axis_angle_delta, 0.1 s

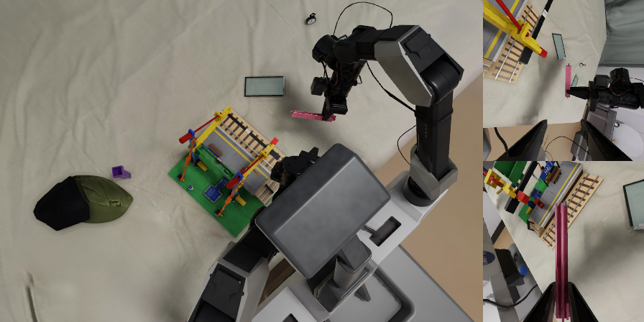R 291 -282 164, -20 38 -90, 66 -63 -41, 13. L 224 -140 264, 22 -76 -61, 37 -52 77, 43. Camera 207 104 1060, 15 -14 -98, -67 -74 0

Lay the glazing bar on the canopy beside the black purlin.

right position: -2.4 2.5 2.5; rotation: 0.65 0.65 0.40 4.6; gripper: 0.0
left gripper: 4.2
